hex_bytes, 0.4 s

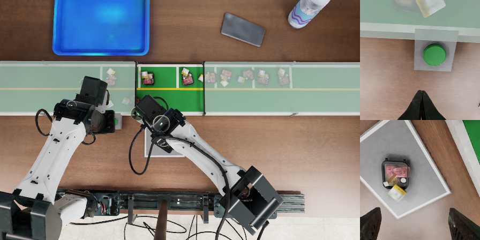R -12 910 69, 0 100 0, 54 0 84, 60. L -218 903 95, 1 100 -1, 100 -1 3, 0. Camera 998, 2 99 12, 100 -2 0

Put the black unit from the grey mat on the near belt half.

8577279508047A38085A37E27DF8508087B67F0FFF
